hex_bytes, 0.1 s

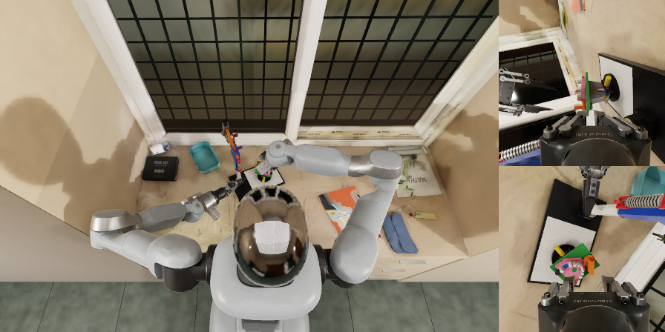R 51 1137 679, -16 90 41, -62 -41 67, 43. L -45 1198 626, 75 22 62, -30 95 3, 14. Camera 1309, -2 86 50, 100 2 0

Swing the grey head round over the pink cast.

7F07F97E77857B47ED7CB7F37B87657BB81E850DD5
